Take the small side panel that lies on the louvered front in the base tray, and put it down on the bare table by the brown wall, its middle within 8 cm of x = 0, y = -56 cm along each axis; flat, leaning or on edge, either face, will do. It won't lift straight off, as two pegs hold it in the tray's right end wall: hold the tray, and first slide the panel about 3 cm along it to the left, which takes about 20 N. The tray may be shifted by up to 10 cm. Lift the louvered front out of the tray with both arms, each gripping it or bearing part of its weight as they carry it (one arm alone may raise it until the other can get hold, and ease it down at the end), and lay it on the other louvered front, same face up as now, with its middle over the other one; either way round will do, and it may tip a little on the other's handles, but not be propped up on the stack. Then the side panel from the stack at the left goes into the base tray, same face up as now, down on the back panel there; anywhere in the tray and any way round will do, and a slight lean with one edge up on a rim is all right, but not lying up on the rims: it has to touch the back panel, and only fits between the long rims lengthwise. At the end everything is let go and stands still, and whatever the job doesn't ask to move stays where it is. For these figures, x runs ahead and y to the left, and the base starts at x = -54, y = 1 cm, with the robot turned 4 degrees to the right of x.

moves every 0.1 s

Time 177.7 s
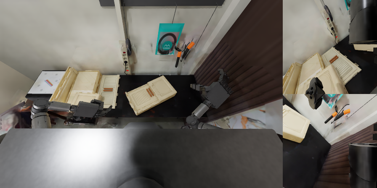C561 R612648353488571569401492490162e610620252 L399676329473535590596505527168e386624246 E500561

R506505502500502506460 L505501497498499499500 B500500502
R510511503500504512460 L508502494497497499500
R520520505502508524460 L517502489494494497500
R528528508503512535460 L525503483491492495500
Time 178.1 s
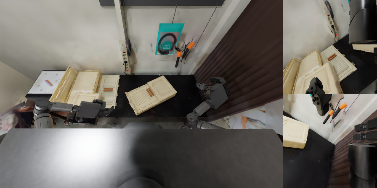C561 R620654356474563573407464499092e609620253 L405676325467542584594504535168e391624244 E500561

R527532506503514538460 L528503482491491495500
R523533503505516539464 L530504481490490495500
R518535498506518538483 L531504480490490495500
R512536495506519537500 L530503480490490495500
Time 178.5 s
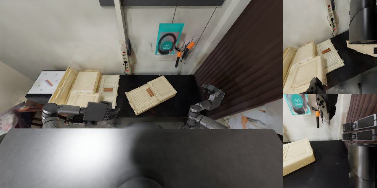C561 R630669357464536586446417513048e605620255 L418678317459557571588504548168e403624239 E500561

R506537491506521537500 L530503481490490495500
R501537488506523536500 L530504481490490495500
R493537484504525534500 L530504480490490495500
R488537481503526533500 L529504480490491495500
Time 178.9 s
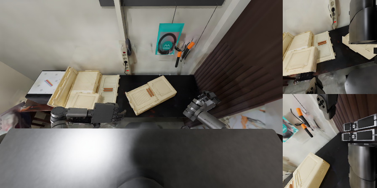C561 R630685351487513598503401514048e600619258 L430679308453570554579506561168e415622234 E500561

R479536477502528533500 L530503480489491494500
R474534473500529531500 L530503480489490495500
R465531470498530530500 L530504480490490495500e514493483
R460528466496531529500 L530504480490490494500e507494482
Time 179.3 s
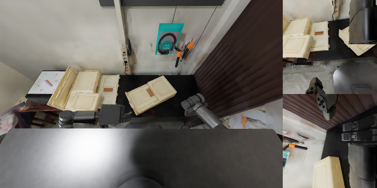C561 R618699339528516595552415499048e593618261 L443681300452581533569511572168e423618229 E500561

R452523463493530528500 L530504480490490495500
R449517462491529526500 L530504479490491495500
R446510462489528523500e493498503 L530503479490490495500e507492485
R445504461487526521500e495499501 L529503480490490495500e502494484
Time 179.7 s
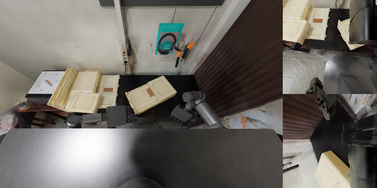C561 R596705322556545570576439479049e588617263 L456682292455589512557518580168e429614222 E500561

R446496463486524519500 L529504479490491495500
R445491464485523518500 L530504479489490495500
R445485466484520516500 L530504479489490495500e505492488
R446480466483519515500 L530504479490491495500e499495486
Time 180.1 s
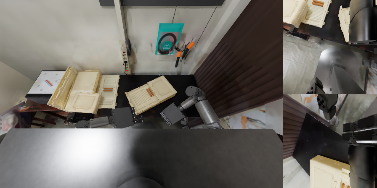C561 R573699307560573534580452463049e583616263 L469683284462592491546527585168e433610217 E500561

R449476469483518514500e494500497 L528504480491492495500
R453474470483516513500e497501496 L527504480490491495500
R468483478488510509500 L520503486492493496500e497498492
R479490485492506505500 L513502491495496498500e488505493
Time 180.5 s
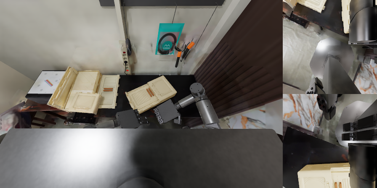C561 R556689298551586505578457455049e581616262 L479685277470592475538535586168e434607213 E500561

R490496491496503503500 L505502495
R497500497e505503497 L501501498
R500501498e505502498
R502502497
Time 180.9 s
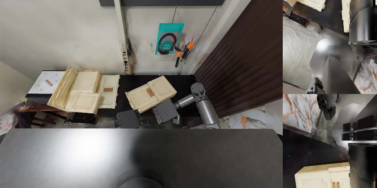C561 R553688297548587503579458455049e582616262 L480685276470592474537536586168e433607213 E500561

R500501497
R499501497
R499502497
R500502497
R500501497
R500501497
R500501497
R500502497
R499502497
R499501497
R500501497
R500501497
R500501497
R500502497
R500502497
R500501497
R500501497
R499502497
R499502497
R500501497
R500501497
R500501497 B505498505
R500501497 B509497509
R499502497 B514496512
R499502497 B517495515
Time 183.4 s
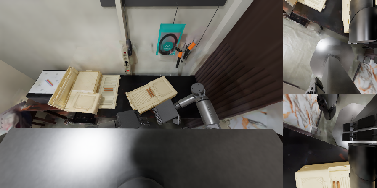C561 R553688297549587503578458454049e582616262 L480685276470592474538536585168e433607213 E500561

R500501497 B518494517
R500501497 B519494517
R500502498 B519494518
R500502498 B519494518
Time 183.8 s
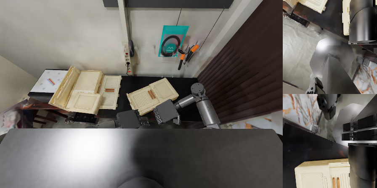C561 R553688297549587503579458455049e582616262 L480685276470592474538536585168e433607213 E500561

R500501497 B519494518
R499501497 B518494518
R499501497 B518494517
R500501497 B518494517
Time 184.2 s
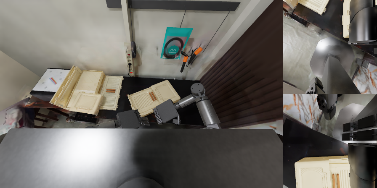C561 R553688297549587503578458455049e582616262 L480685276470592474538536585168e433607213 E500561

R500501497 B518494517
R500502497 B519494518
R500502497 B519494518
R499501497 B519494518
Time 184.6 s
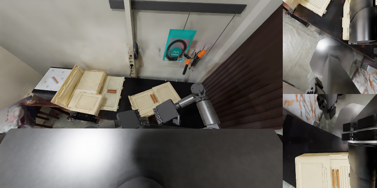C561 R553688297549587503578458454049e582616262 L480685276470592474538536585168e433607213 E500561

R499501497 B519494518
R500501497 B518494518
R500502497 B518494518
R500502497 B518493518
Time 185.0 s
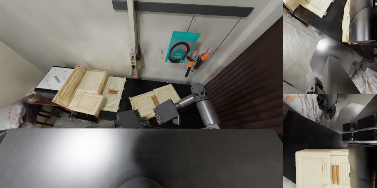C561 R553688297549587503578458454049e582616262 L480685276470592474538536585168e433607213 E500561

R500501497 B519493518
R499501497 B519493517
R499501498 B519494517
R500501497 B519494517
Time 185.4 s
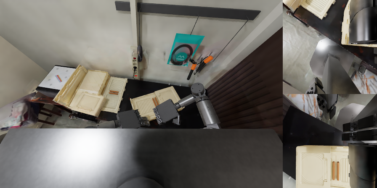C561 R553688297549587503578458454049e582616262 L480685276470592474538536585168e433607213 E500561

R500502497 B518494518
R500502497 B518494518
R500501497 B518494518
R499501497 B518494518
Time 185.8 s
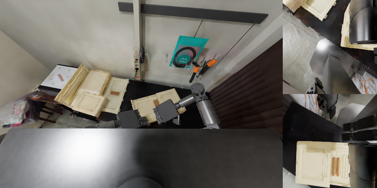C561 R553688297549587503578458454049e582616262 L480685276470592474538536585168e433607213 E500561

R499501497 B519494518
R500502497 B519494518
R500502497 B519493518
R500501497 B519493518
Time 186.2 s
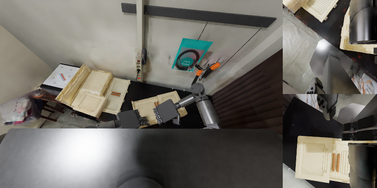C561 R553688297549587503578458454049e581616262 L480685276470592474538536585168e433607213 E500561

R500501497 B518493518
R499501497 B518494518
R499501497 B518494518
R500502498 B518494518
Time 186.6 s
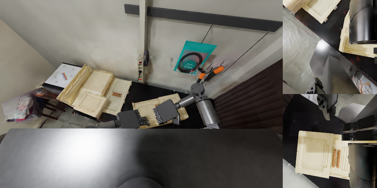C561 R553688297549587503578458454049e582616262 L480685276470592474538536585168e433607213 E500561

R500502497 B518494517
R500501497 B518494518
R499501497 B518494518
R499501497 B519494518
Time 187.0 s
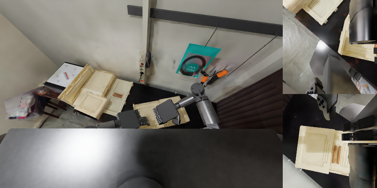C561 R553688297549587503578458454049e582616262 L480685276470592474538536585168e433607213 E500561

R500501497 B519494518
R500502498 B514495513
R500502497 B509496508
R500501497 B505498505
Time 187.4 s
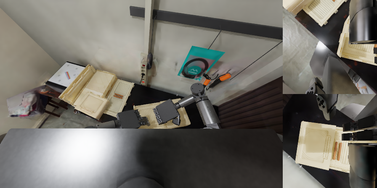C561 R553688297549587503578458454049e582616262 L480685276470592474538536585168e433607213 E500561

R499501497
R499501497
R499501497
R500502497
R500502497
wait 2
R500508498e499507500 L500507500e499508499
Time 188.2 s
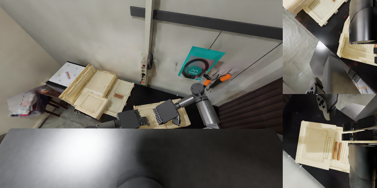C561 R554688297549587503578458455049e582616262 L480685276470592474538536585168e433608213 E500561

R500514499e499514500 L500514500e499514499
R500517500e500517500 L499518500e500517500
R500518500e500518500 L500518500e500517500
R500518499e500518499 L500517500e500518500
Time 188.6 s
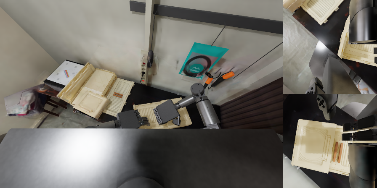C561 R554688296549587503578458455049e581616262 L480685276470592475538536585168e432607213 E500561

R500518499e500518499 L500517500e500518500
R500518500e500518500 L500518500e500517500
R500518500e500517500 L500518500e500517500
R500518499e500517499 L500518500e500517500
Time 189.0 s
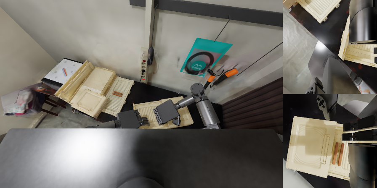C561 R554688296549587503578458455049e581615262 L480685276470592475538536585168e432607213 E500561

R500511499e500512499 L500511500e500511500
R500506499e500506499 L500505500e500506499
R500503500e499504500 L500503500e500504499
R500503500e499505500 L500503500e501504499
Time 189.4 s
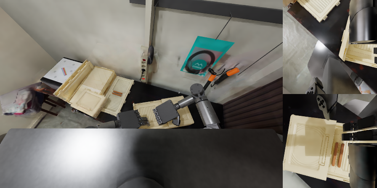C561 R553689296549587503579458455049e581616262 L480685276470592475537536586168e432608213 E500561

R499503499e499506499 L500503500e501505499
R499504499e500504499 L500503501e500504500
R500503499e500503500 L500503500e500503500
R500503500e499504500 L500503500e501503499
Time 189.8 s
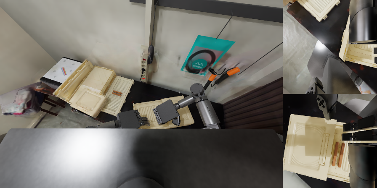C561 R553689296549587503579458455049e581616262 L480685276470592474538536585168e432608213 E500561

R500503500e499505500 L500503500e501504499
R500503500e499506499 L500503500e501505499
R500504500e500504499 L500503501e501504499
R500502499e499503499 L500503500e500503499
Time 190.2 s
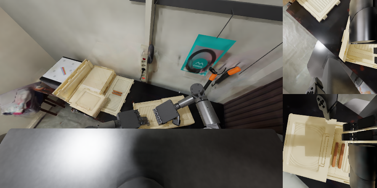C561 R553689296549587503579458455049e581616262 L480685276470592474538536585168e432608213 E500561

R500503499e499504499 L500503500e501504499
R500503500e499505499 L500502500e501504499
R500503499e499506499 L500502500e501505499
R499504500e500505499 L499504501e501504499
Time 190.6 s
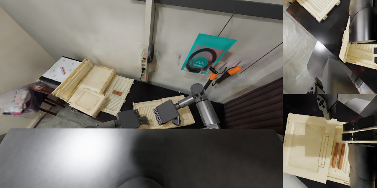C561 R554689296549587503579458455049e581616262 L480685276470592475537536586168e432608213 E500561

R500503499e500503500 L500503499e501503500
R501503499e499504499 L500502500e501504499
R500503499e499505499 L500503500e501504499
Re499505499 L500502500e501504499
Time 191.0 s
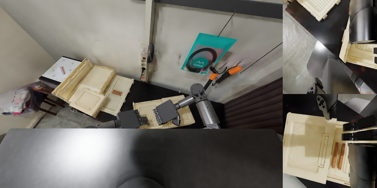C561 R554689296549587503579458455048e581616262 L480685276470592475537535586168e432607213 E500561

Re499503500 Le500502500
Re500501500 Le500501500
Re500501500 Le500501500
Re500501500 Le500500500
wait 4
R500504500 L499505500
R501507501 L499509499
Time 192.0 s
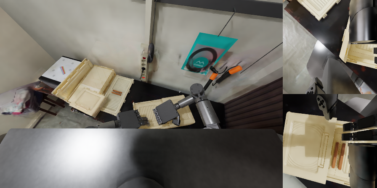C561 R553690296549587503579458455049e582616262 L480686276470592475538536585168e431608213 E500561

R502512501 L498517499e482512501
R502517501500499499500 L498523499e477516503
R502519500e515501507 L498523497
R503519501e517501508 L497520499
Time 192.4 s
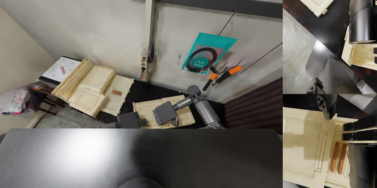C561 R553696296549587503579458456049e585616264 L479694275470592475538536585168e426612214 E500561

R508516500 L499515500
R508511500 L500511500e486508503
R509505501 L500508500e484508502
R511501502 L500508500
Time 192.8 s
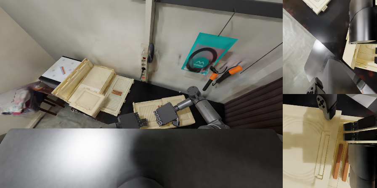C561 R557700296549587503579457456048e589616266 L479699275471592474538535585168e422615217 E500561

R512501503 L500509500
R512501502 L499509500
R509500502e512501502 L499508501e492504503
R507500501e511500502 L499507500e491505502
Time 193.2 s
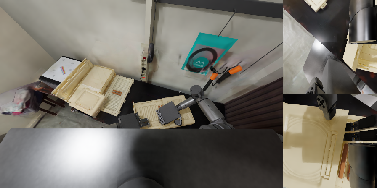C561 R561700298549587504579457456048e593616267 L480702275472592474538535585168e421616218 E500561

R506502500 L499504500
L499502500
hold
hold
hold
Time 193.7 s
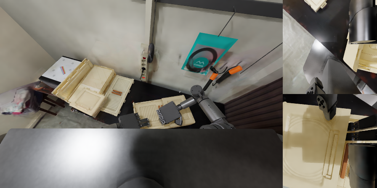C561 R562700298549587504579457456048e594616268 L480702275472592474538535585168e420616219 E500561

R500500499500499500471
R500500500500499500471
R501500501500500500484
R500500501501500500495
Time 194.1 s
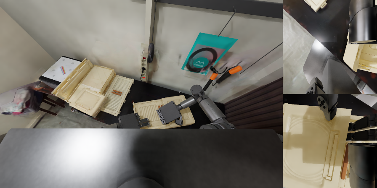C561 R562700298550587503578456456026e594616268 L480702275472592474538535585168e420616219 E500561

hold
hold
R500501500500500500506
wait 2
R499500501
R497500500
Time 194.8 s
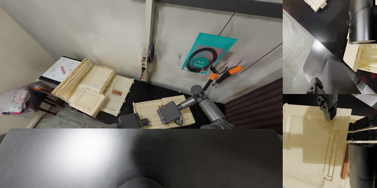C561 R562700298550586503578456455026e594616267 L480702275472592474538535585168e420616219 E500561

R496501500
R495501500
R494500499
R493500499
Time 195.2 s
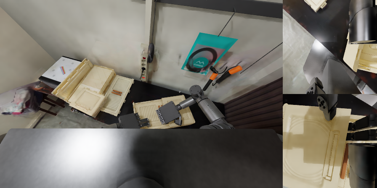C561 R561700298551586503578456455027e593616267 L480702275472592474538535585168e420616219 E500561

R495501498
R497501497e505502497
R498500497e507502497
R500501496
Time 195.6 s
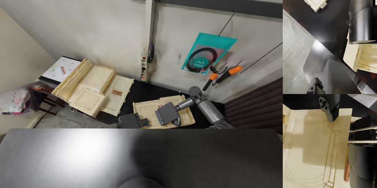C561 R559700296550587503579457456023e593617266 L480702275472592474538535585168e420616219 E500561

R499501497
R497500497
R496500498
R495501499
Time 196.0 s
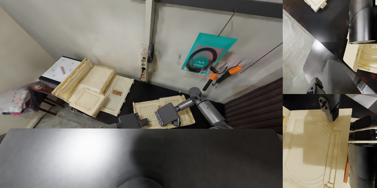C561 R558700295550587503578456456022e593617265 L480702275472592474538535585168e420616219 E500561

R497501499
hold
hold
hold
hold
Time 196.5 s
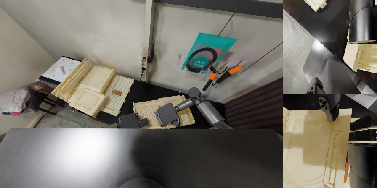C561 R557700295550587503578456456022e593617264 L480702275472592474538535585168e420616219 E500561

R498499500500500500490
R496497500
R495494500500499500494 L499499501
R493492499 L499496501
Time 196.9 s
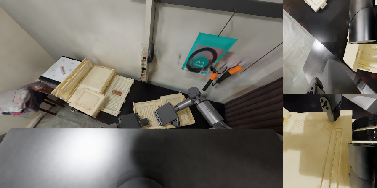C561 R556698295550586503578456456009e592617264 L479702276471592474538536585168e419616218 E500561

R494485500501498496500 L499493500
R496479500502497491500e496501494 L499490500e490501494
R498474499502495488500e495498497 L494493499e487503494
R502471497501492484500 L489498499
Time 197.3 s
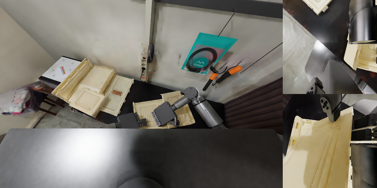C561 R555688294563577507573444460007e588616262 L477699275471592475538535585168e416617216 E500561

R503468494500490483500 L488499498
R504466491499488483500 L486500497
R513470485498486484500e495494507 L485501497
R521473479497484485500e502498503 L486501498
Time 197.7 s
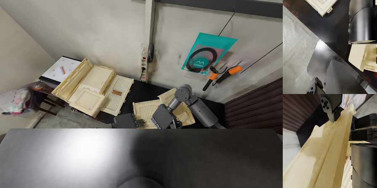C561 R557676288576562516564428473007e583614264 L472699274471592475538535585168e413617215 E500561

R534479474497481485500 L486501498
R538482469496480486500 L486501497
R542487469496481487500 L484501497
R544490471497482488500e519512479 L483501497
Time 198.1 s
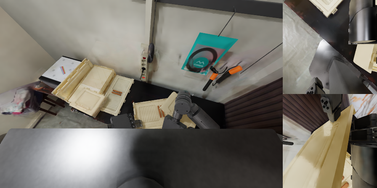C561 R576666275580544540549413496007e585617256 L465699273471592475538535585168e409618213 E500561

R548497475498484489500e528512479 L481501497
R552503480499485490500 L480500497
R556507484500487491500 L489497498
R558511487500488492500 L499493500
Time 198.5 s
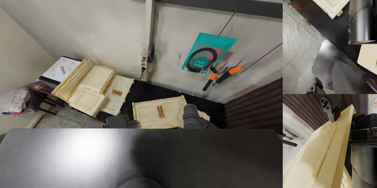C561 R599668268575533558536407507007e600621246 L460698272471592475538536585168e405618211 E500561

R558511487500489492500 L504485501
R558511487500489493500 L506479501
R556515488499490495500 L504473501
R554517489499492496500e539492476 L502469500
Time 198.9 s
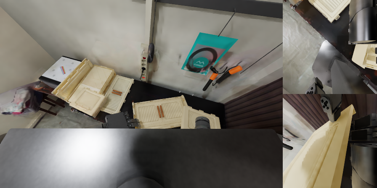C561 R623674263567528569527404512007e619619237 L461687273471592474537536586168e404617209 E500561

R552519490498495497500e534490479 L501478501e503496492
R548522490496497499500 L501487501e505497495
R548523492496497500500 L500494500
R549522492497497499500 L500499500
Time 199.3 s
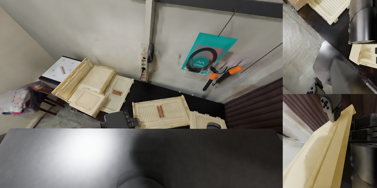C561 R644685260562531572526405518007e633614231 L462682273471592475538535586168e405616207 E500561

R547521492497497499500
R545521492497497500500
R532514495
R522508497498499499500e504497496
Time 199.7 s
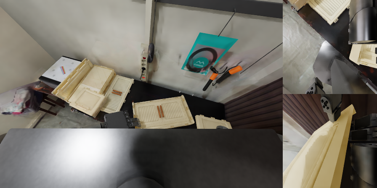C561 R660692257559534573525406523007e641609229 L462682273471592475538535586168e405616207 E500561

R510504499e499500497
hold
hold
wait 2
R501504499499502501500
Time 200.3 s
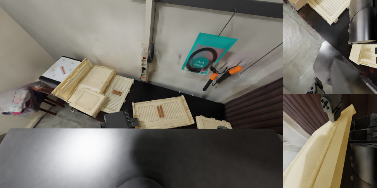C561 R661693256559535572525406525007e641610229 L462682273471592475538535586168e405616207 E500561

R501508499498503502500
R501515499496505503500
R502522499494507504500
R502523499492507505500
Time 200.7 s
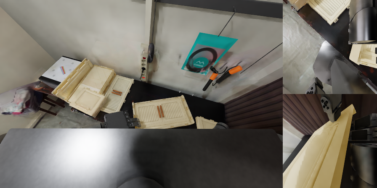C561 R662701255563544564533410530007e638612234 L462682273471592475538535586168e405616207 E500561

R502523500492507506500
R502521501493506506500
R501518501493504506500
R500514501494502505500
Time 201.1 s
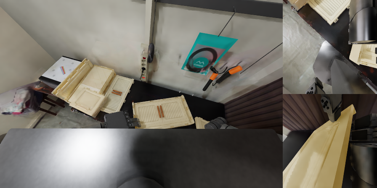C561 R663709254563557554543418537007e633614244 L462682273471592475538535586168e405616207 E500561

R500512502495502505500
R500510502496501504500
R500506502498500502508
R500503500
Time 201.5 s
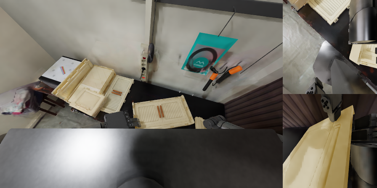C561 R663712255561562549547421540007e630615249 L462682273471592475538535586168e405616207 E500561

hold
hold
hold
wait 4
R499501501500500501540 L500500503501500500460
